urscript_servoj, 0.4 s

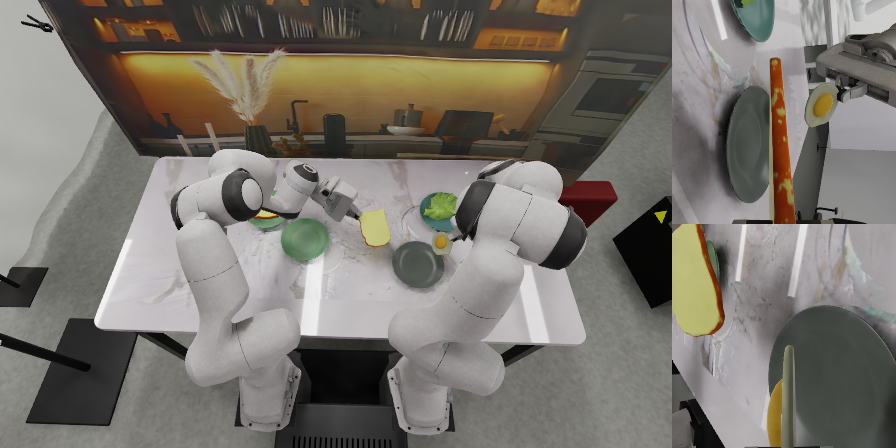R joints -29 20 -3 -127 34 102 -23, 401 -350 144, -20 76 -62, 15 -61 -78, 4. L joints 24 44 -37 -110 -44 109 94, 487 -41 143, -48 -83 -30, -16 -25 95, 8. Camera -199 -8 1183, 53 3 -85, 2 -100 -2
servoj([-0.4979, 0.3548, -0.0556, -2.2087, 0.6006, 1.7739, -0.3972]) # right
rq_move(243) # right
servoj([0.4152, 0.7742, -0.6505, -1.9284, -0.7662, 1.9029, 1.6404]) # left
rq_move(228) # left

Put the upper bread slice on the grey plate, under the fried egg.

rq_move(251) # right
servoj([0.2585, 0.8367, -0.6548, -1.8283, -0.6817, 1.9038, 1.5664]) # left
rq_move(227) # left
